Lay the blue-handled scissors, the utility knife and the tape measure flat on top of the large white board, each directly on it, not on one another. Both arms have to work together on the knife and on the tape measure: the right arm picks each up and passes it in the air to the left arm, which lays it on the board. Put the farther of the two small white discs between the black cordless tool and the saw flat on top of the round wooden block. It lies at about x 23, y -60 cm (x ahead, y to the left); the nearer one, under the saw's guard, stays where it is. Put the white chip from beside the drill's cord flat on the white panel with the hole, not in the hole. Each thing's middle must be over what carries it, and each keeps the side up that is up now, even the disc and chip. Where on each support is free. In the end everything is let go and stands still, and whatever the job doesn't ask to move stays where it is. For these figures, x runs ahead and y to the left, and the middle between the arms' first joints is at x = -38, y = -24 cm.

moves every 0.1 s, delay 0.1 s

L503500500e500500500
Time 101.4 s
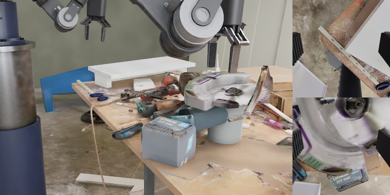C515 R549547460497600499546500411075e519519417 L442547646491599497594508467074e418522606

R503498499 L511498501503502498500e499501502
R503498499 L522498500505505497500e497503503
R503499499 L532500496506507496500e496503504
R503499499 L539501489507509495500e495505504
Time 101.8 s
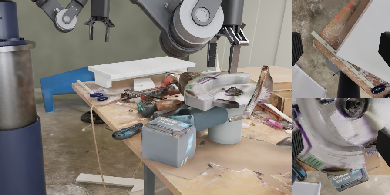C515 R549547460497600498546500411075e519519417 L449548645494600501593506464074e417523606

R502499499 L543503479507511494500e494506504
L545507467505512494500e494506504
L542513453503513496500e494506504
L536518440501515497500e494507504
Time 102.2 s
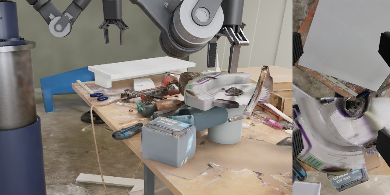C515 R549547460497600498546500411075e519519417 L469551632504600509587501451074e415526607

L526524429499515498500e493507503
L512530422497514501500e493508502
L497534419495514504500e494507501
L484534421495512505500e494507500
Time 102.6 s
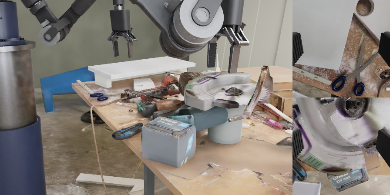C515 R549547460497600498546500411075e519519417 L478562600506600503576497435074e413529608

L474533427495510507500e494507499
L468530438495508508500e495506499
L468525450496507507500e495505500
L473518465498505505500e496504500
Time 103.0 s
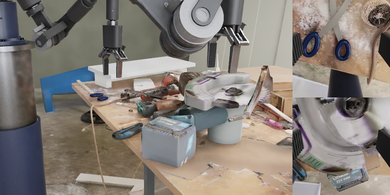C515 R549547460497600498546500411075e519519417 L468575569496600494567498426074e410531607

L483510482499503503500e498502500
L493503495e499500501
hold
hold
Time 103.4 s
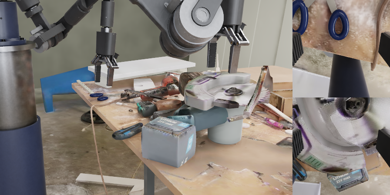C515 R549547460497600498546500411075e519519417 L462580562492599493565500424074e409532607

hold
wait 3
L500506501500499500475
L500512502500497500475
L500514503500496500484
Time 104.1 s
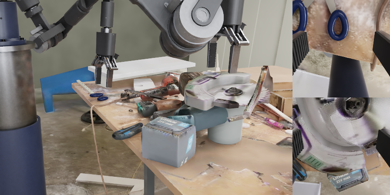C515 R549547460497600498546500411075e519519417 L462581562492599492565499424056e409533607

L500509503
L499509501e494508490
L499513499e492510488
L497515496
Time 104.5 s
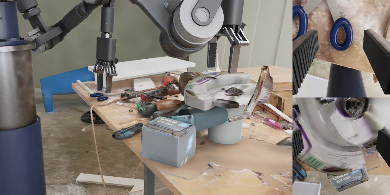C515 R549547460497600498546500411075e519519417 L462586563493599493567500426047e406535607

L498512499
L499508500
L499505500
L499502500500500501460e498504492
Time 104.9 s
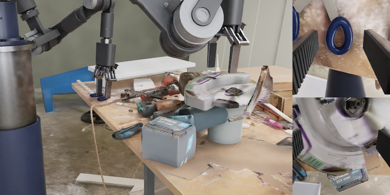C515 R549547460497600498546500411075e519519417 L461590562492599492568499426047e404537605

L500500500500500500460e499503492
L500500497500500500466
L500500499500500500472
L501500499500500500472
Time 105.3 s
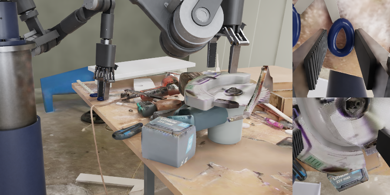C515 R549547460497600498546500411075e519519417 L461590563492599493567500426029e403538604

L500500501500500500472
L505480499500504500490
L509461498500508500490
L510456510500509499490
L505461523500509499490
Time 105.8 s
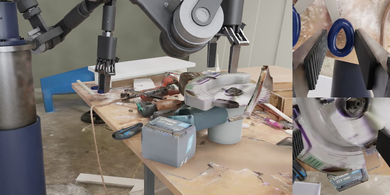C515 R549547460497600498546500411075e519519417 L462581563490599493561501421029e408534604

L502464528500508499490
L501465529500508499490
L502479517500505499490
L503494505
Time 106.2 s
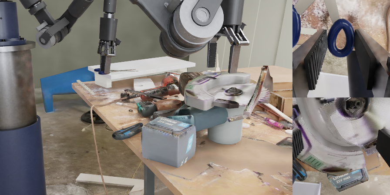C515 R549547460497600498546500411075e519519417 L462567572490599494551500414029e413528610

hold
hold
L500500503e500500501
L500500509500503500490e499500504
L500501516501507500490e497499508
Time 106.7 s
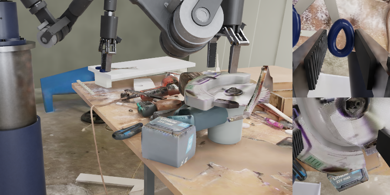C515 R549547460497600498546500411075e519519417 L463566574491599494550500414029e414527611

L500502524501510500490e496498511
L500502531501513500490e494498515
L499502536502514500490e493497517
L498501540502515501490e493497518
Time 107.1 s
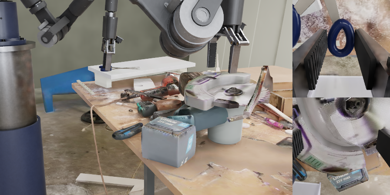C515 R549547460497600498546500411075e519519417 L463566585490599497532500405029e411527616

L497500542502516501490e492496519
L496499542502516501490e491496520
L495499543501516502490e491495520
L495498541501515502490e491495519
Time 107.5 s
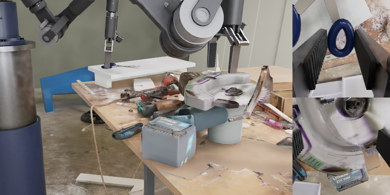C515 R549547460497600498546500411075e519519417 L461567602488599502505503400029e408525624

L494497538501514501490e491495517
L494497534501513501490e491496515
L495497528501510501490e493496512
L496497520501507501490e496497509
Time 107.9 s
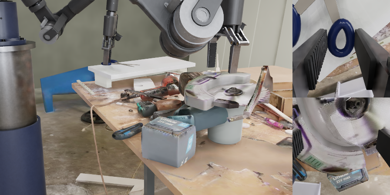C515 R549547460497600498546500411075e519519417 L459566617487599506483503402029e404524630

L497498512501503501490e498498505
L499499505e499499502
hold
hold
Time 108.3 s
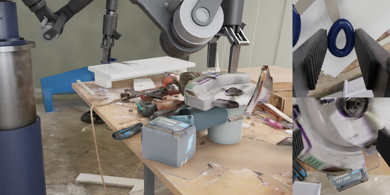C515 R549547460497600498546500411075e519519417 L458565622487599507478504402029e403523633

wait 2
L500506500
L500512500
L500514500
L499515500
L499509500500500500520
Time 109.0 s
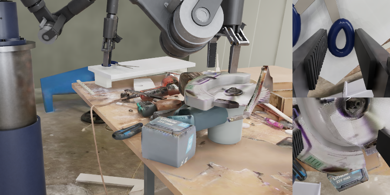C515 R549547460497600498546500411075e519519417 L459569622487599507479504402029e402524633

L499502500500500500520
L500500500500500500518
L500500500500500500505
hold
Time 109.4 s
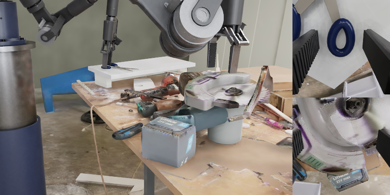C515 R549547460497600498546500411075e519519417 L458571622487599507479504402047e401525633

hold
hold
L501485500500500500529
L502470499500500500529
L505465498500500499519
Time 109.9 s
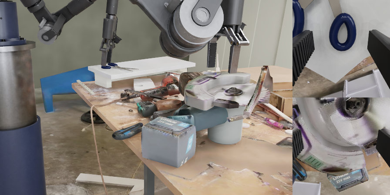C515 R549547460497600498546500411075e519519417 L458567622486599508479505402063e402523633

L505464498
L503479499
L503494499
hold
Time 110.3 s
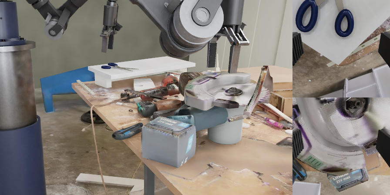C515 R549547460497600498546500411075e519519417 L459556622487599508479505402074e408519632

hold
R500499504e501499501
R499498515501498499500e503495504
R496496529502496497500e505492507
R492493540502496497500e508487511
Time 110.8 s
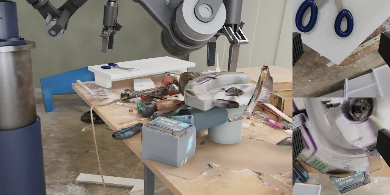C515 R549546464499600499546500411075e520517418 L459556622487599508479505402074e408519632

R487492547502495497500e510482513
R481492551503494497500e511479514
R474493550502494498500e512477514
R469496546501495499500e512474515
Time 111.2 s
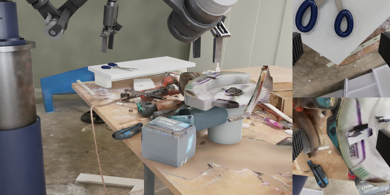C515 R543544482502600503551502414075e524512422 L459556622487599508479505402074e408519632

R466498539500496500500e512472513
R465501530499497500500e511472512
R467504521498498500500e510473510
R470506513497500501500e508475509
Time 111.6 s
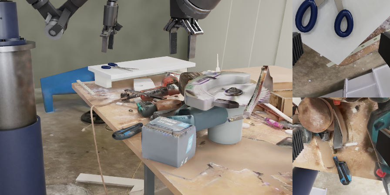C515 R527544500501600504555503417075e529499428 L459556622487599508479505402074e408519632

R477505507496501501500e507477508
R483505503497501500500e505482506
R491502501e503490503
R497500500e501496502
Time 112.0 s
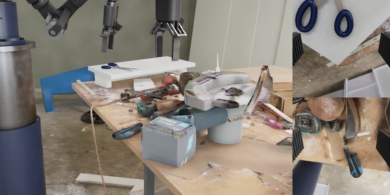C515 R518546503500600500553500415075e531492430 L459556622487599508479505402074e408519632

hold
hold
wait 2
R496510496497498502500e498504501
R486534486492492507500e494516501
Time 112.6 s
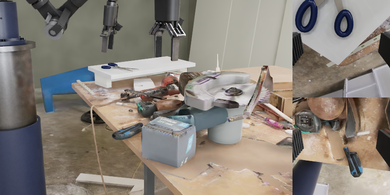C515 R517547503500600499554499416075e531492430 L459556622487599508479505402074e408519632

R474558473487486513500e488528500
R463573461483483517500e484536499
R457573455483483518500e482537499
R460560458487486516500e483532497
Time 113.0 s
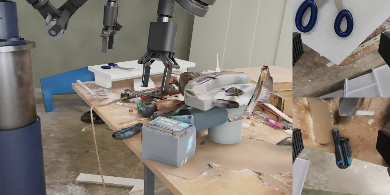C515 R506571490483596478572497431075e527501430 L459556622487599508479505402074e408519632

R473537472492491511500e488521497
R488515488496497504500e495509500
R497503498
hold
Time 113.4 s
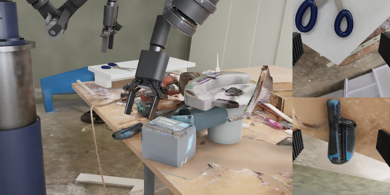C515 R496584481474590466580500439075e522510430 L459556622487599508479505402074e408519632

hold
hold
R498504497500500500486
R497507493500501500486
R497510493500501500490
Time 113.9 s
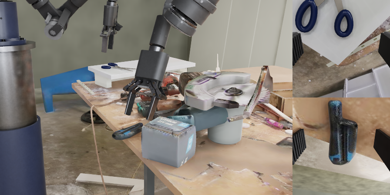C515 R496584481474590466579500439071e522510430 L459556622487599508479505402074e408519632

R496513494
R497509496
R498504497
R499502499500500500460
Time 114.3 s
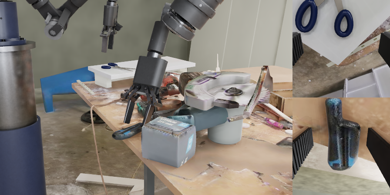C515 R494589479474590466579500439058e521512427 L459556622487599508479505402074e408519632

R500501499500500500460
R500500499500500500460
R500500499500500500464
R500500500500500500464
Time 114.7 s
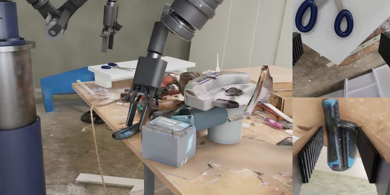C515 R494589479474591466579500439037e521512427 L459556622487599508479505402074e408519632

R500500500500500500464
R500480500
R500460500
R505461512
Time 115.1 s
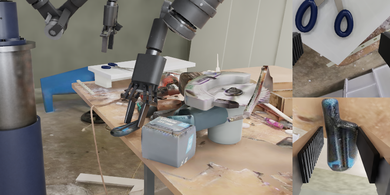C515 R493584478474590465579500439037e522511428 L459556622487599508479505402074e408519632

R508469521
R504483515
R501495506
hold
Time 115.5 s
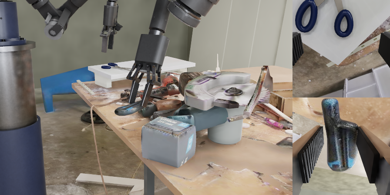C515 R496573483475591466579499439037e524505432 L459556622487599508479505402074e408519632

hold
R500500502500501500490e500500501
R501499507500504499490e500499502
R502499513501509498490e501497503
R503499520502513497490e501496504
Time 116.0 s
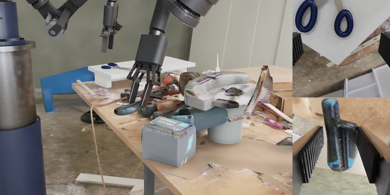C515 R496573484474591467576499435037e524505433 L459556622487599508479505402074e408519632

R505497525502516497490e501495506
R505495530502520497490e502493508
R506494535502523496490e502492509
R508493538502524496490e501492511
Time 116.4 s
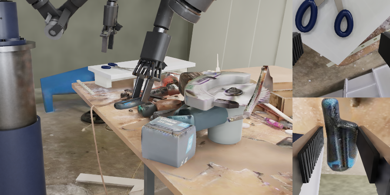C515 R498572496471593478554497416037e525503435 L459556622487599508479505402074e408519632

R509492541503526497490e501491511
R510490544503528498490e502490511
R512487544502529499490e501489512
R513486544502529500490e501489512
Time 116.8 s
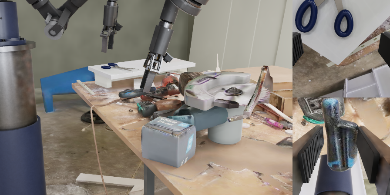C515 R502569514469595494514498401037e525499440 L459556622487599508479505402074e408519632

R513485544502529501490e501489511
R513483543502528502490e501489511
R513482541503527502490e500490510
R513483538502525503490e500491509
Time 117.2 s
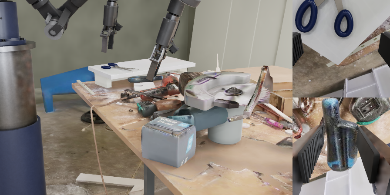C515 R507563533468594511469500405037e526495445 L459556622487599508479505402074e408519632

R512484534502523504490e500491510
R511484531502521504490e500492507
R510486525502517503490e500493507
R508488521502513503490e500494506
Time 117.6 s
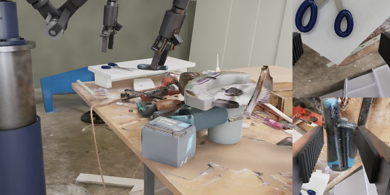C515 R512556547469592524438500422037e526492448 L459556622487599508479505402074e408519632

R506491515501509502490e500495505
R504494508500506501490e500497503
R501497503e500499501
hold
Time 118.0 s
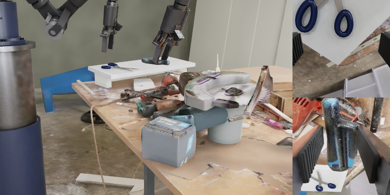C515 R514553553470591529429499430037e526490450 L459556622487599508479505402074e408519632

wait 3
L507501493498503498500e501500498
L525504473492510493500e504502492
L547504448487517486500e508505485
L561499428484522481500e510507478
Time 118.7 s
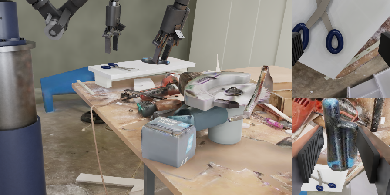C515 R514553553470591529429499430037e526490450 L468556614496600501468499405074e409519630

L566489416482525477500e511507475
L564479413483525475500e510507474
L555472421485521477500e510506476
L541472437489516481500e508504480
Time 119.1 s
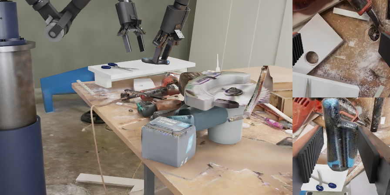C515 R514553553470591529429499430037e526490450 L496550579526592472435495424074e413522621

L524481461493509488500e504503487
L508492486497503496500e501501495
L500499498
hold
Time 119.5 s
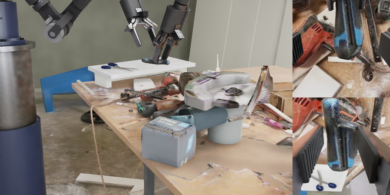C515 R514553553470591529429499430037e526490450 L505544565535585460426499433074e415523616

hold
hold
L500505497500500500486
L499510494500500500486
L498513492500500500491
